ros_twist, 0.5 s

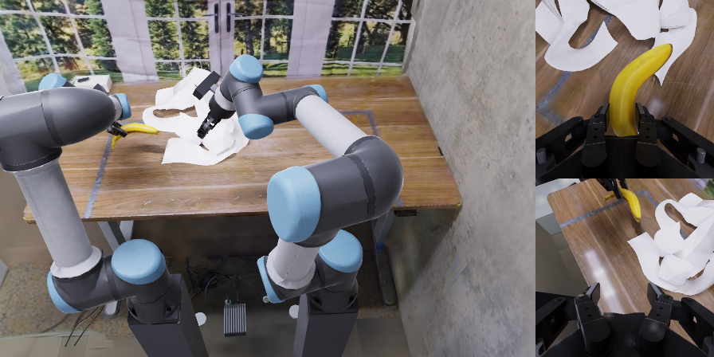R 392 83 299, 26 43 -86, 86 -51 0, 62. L 576 411 139, 26 -42 -87, -86 -51 -1, 32. Camera -543 -37 1143, 65 -4 -76, -6 -100 0

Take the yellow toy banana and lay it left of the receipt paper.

right_twist: {linear: {x: 0.000, y: 0.000, z: 0.000}, angular: {x: 0.00, y: 0.00, z: 0.00}}
right_gripper: {position: 0.062}
left_twist: {linear: {x: 0.015, y: 0.117, z: -0.092}, angular: {x: -0.01, y: 0.00, z: 0.09}}
left_gripper: {position: 0.000}
